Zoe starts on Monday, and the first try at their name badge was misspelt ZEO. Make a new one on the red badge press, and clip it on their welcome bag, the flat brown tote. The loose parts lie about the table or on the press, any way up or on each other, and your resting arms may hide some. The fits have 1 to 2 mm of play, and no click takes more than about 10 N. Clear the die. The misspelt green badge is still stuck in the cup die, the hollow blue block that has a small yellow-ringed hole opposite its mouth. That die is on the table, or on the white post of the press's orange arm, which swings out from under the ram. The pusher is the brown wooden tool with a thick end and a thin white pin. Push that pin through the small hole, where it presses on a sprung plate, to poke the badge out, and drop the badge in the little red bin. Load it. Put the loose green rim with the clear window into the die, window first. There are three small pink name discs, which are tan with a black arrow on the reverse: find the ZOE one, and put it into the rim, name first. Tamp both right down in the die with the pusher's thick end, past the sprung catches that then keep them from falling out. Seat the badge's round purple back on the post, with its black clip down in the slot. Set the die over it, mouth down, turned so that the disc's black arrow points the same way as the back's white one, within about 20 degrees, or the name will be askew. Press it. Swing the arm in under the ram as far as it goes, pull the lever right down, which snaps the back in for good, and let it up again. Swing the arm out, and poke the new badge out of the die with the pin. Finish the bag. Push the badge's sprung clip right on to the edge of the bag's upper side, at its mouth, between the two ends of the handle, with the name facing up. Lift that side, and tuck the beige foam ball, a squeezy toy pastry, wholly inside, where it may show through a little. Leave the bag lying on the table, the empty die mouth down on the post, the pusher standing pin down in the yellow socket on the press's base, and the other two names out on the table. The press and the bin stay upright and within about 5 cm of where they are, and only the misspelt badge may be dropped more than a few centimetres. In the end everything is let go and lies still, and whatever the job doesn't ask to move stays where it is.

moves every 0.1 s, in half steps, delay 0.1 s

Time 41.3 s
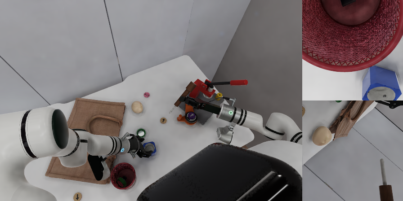C559 R527639334407501538473427437017e618606263 L496675301543586527430512571058e461552269

L493484542480424518500
L479482557482424517500
L476482561483426516500
L469482565484426518500
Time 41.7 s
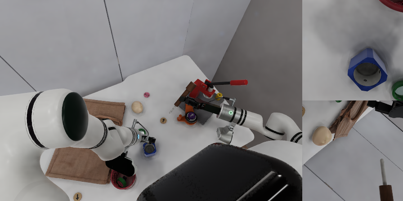C559 R527639334407501538473427437017e618606263 L492672313515594531402509520058e470546270

L463484564484424518500
L474490545487442513500
L487496525489460510500
L496500507494480506500
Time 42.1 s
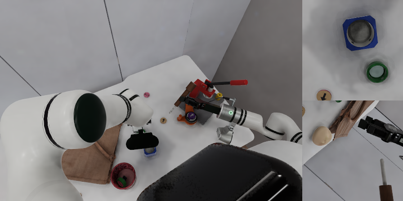C559 R527639334407501538473427437017e618606263 L486669323496596526401500483058e473547270

L504502498
L502502497
hold
hold
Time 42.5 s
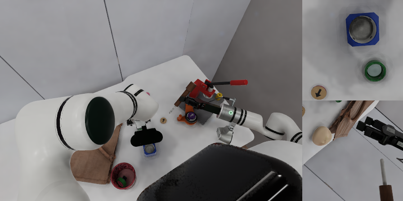C559 R527639334407501538473427437017e618606263 L486669323495597525402500481058e476550270

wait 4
L502512497
L503524492
L504552482
L506572475
L506578475
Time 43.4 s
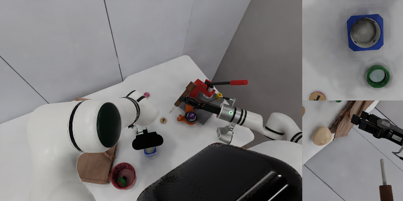C559 R527639334407501538473427437017e618606263 L487678320494596526402500480058e477555270

L505574484
L501554494
L501538494
L498520499498500499476
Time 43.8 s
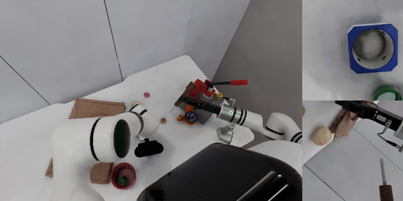C559 R527639334407501538473427437017e618606263 L488689319495596526402500481054e479565270

L499508497498500499476
L499502497500498500484
L499502497500498500493
L499502497500500500493
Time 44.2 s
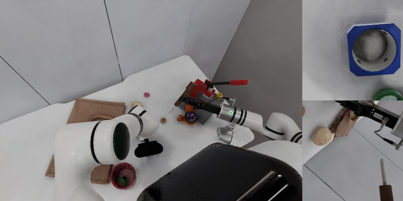C559 R527639334407501538473427437017e618606263 L488690319495597526402500480041e479567269

L499502497500500500493
L499500497
L501500498
L498502499
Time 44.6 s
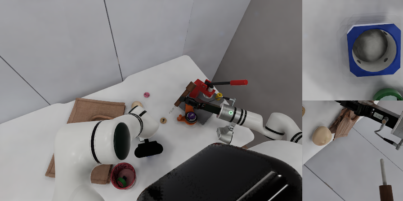C559 R527639334407501538473427437017e618606263 L488690319495596526402500481041e479566270

L498502499
hold
L501488498
L501478498
L502454504500508500490
L507438504503514499490
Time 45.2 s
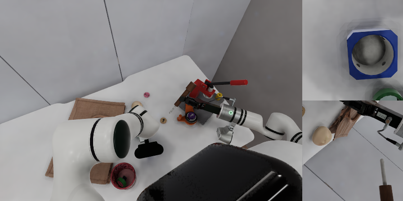C559 R527639334407501538473427437017e618606263 L488686317495597524401500483041e479561270

L517438496504530500504
L529446487504548500500
L536452480503556499490
L539452479503556499490
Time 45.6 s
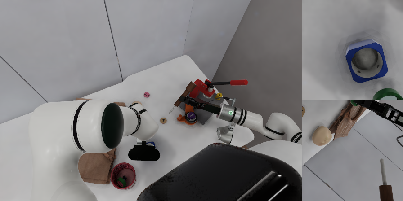C559 R527639334407501538473427437017e618606263 L494676312503597525401500514041e477550270

L537452478503556499504
L538454477503556499500
L526464485503542499490
L517474492501528498490
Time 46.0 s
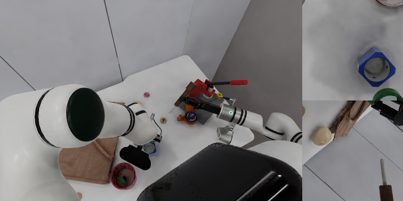C559 R527639334407501538473427437017e618606263 L502668306513597522414500551041e472543269

L505486496501514498504
L497494501
L498498503502500501490
L500498504
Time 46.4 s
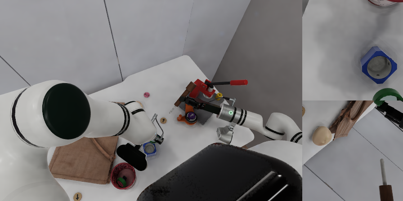C559 R527639334407501538473427437017e618606263 L502667306515597522417500556041e470541269

L501498503500500500504
hold
L498498503500498500490
hold
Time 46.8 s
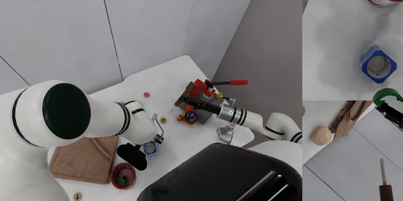C559 R527639334407501538473427437017e618606263 L503667306515597522417500556041e470541269

L501498503500500500504
L497506498
L494512491500500500490
L489526477
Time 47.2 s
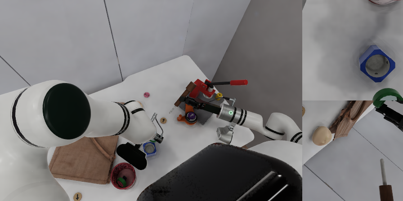C559 R527639334407501538473427437017e618606263 L501668306514596522417500555041e471542269

L489532472500502500504
L495526478
L499520483500502500490
L497520486
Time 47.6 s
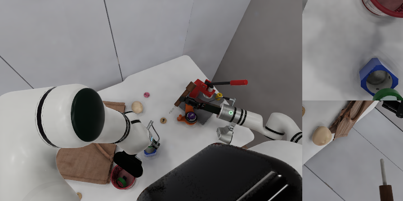C559 R527639334407501538473427437017e618606263 L498673302514596523416499555041e474543269

L498520485498502499504
L500516488
L497512489500502500490
L500512493
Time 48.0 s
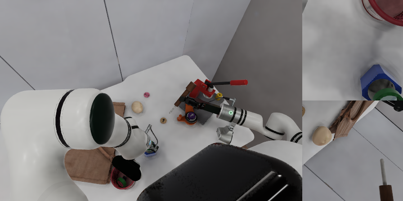C559 R527639334407501538473427437017e618606263 L497676300514596522417500555041e476545270

L505514496498502499504
L504516498
L498514496499498502490e506512501
L500508496
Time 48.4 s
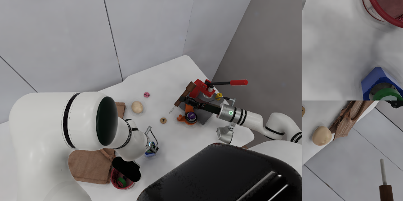C559 R527639334407501538473427437017e618606263 L497679300514597522417500555041e477546270

L506502499500502500504
hold
L500502500500500500490
hold
